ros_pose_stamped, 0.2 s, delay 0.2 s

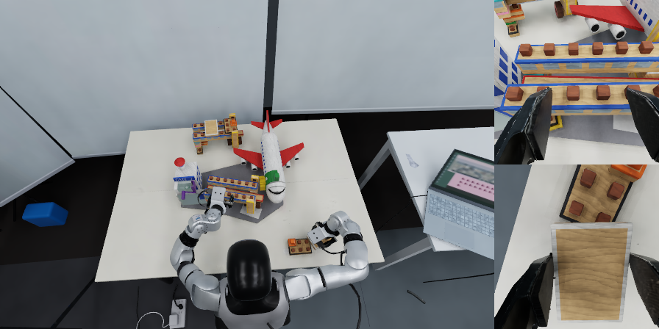R 188 -290 68, -10 27 -96, 93 37 1, 63. L 378 83 179, 83 -23 -51, -27 -96 -1, 65. Camera -83 6 1153, 52 -3 -85, -9 -100 -2
right_pose: {position: {x: 0.1881, y: -0.2903, z: 0.0679}, orientation: {x: -0.556, y: -0.818, z: -0.086, w: 0.118}}
right_gripper: {position: 0.0631}
left_pose: {position: {x: 0.3778, y: 0.0826, z: 0.1789}, orientation: {x: 0.860, y: -0.123, z: 0.492, w: 0.062}}
left_gripper: {position: 0.0646}

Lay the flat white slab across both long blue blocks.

right_pose: {position: {x: 0.2132, y: -0.2363, z: 0.0828}, orientation: {x: -0.577, y: -0.800, z: -0.105, w: 0.126}}
right_gripper: {position: 0.0508}
left_pose: {position: {x: 0.3684, y: 0.0827, z: 0.1932}, orientation: {x: 0.860, y: -0.126, z: 0.490, w: 0.068}}
left_gripper: {position: 0.0659}
